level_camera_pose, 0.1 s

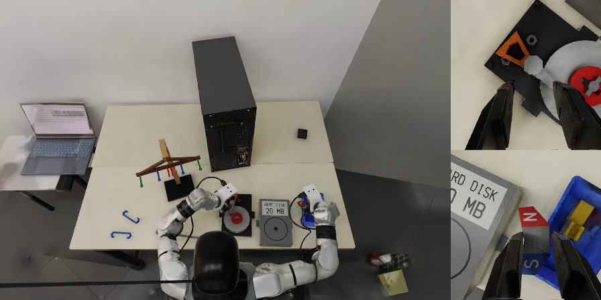R 297 1046 375, -22 89 41, 92 4 39, 24. L -20 1062 401, 39 88 28, 58 0 -81, 35. Camera 1147, -2 85 53, 100 3 0
R574761344478589541592504539024 L495765350539588528558500419035

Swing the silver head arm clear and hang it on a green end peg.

R579758344481586547594503534000 L495765350539588528559500419036
